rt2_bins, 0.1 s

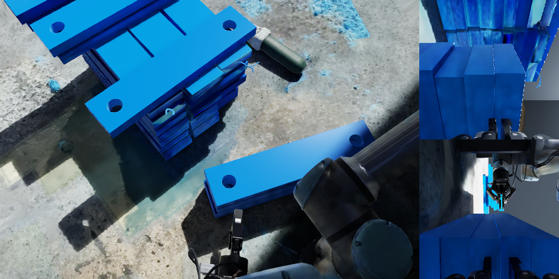R 180 -646 100, 29 96 0, 0 0 100, 22. L 251 -173 139, 75 -67 -1, 0 -1 100, 8. Camera 121 13 1100, 34 -24 -91, -57 -82 0

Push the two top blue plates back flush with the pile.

0 126 124 128 129 128 128 192 126 130 134 128 128 128 229
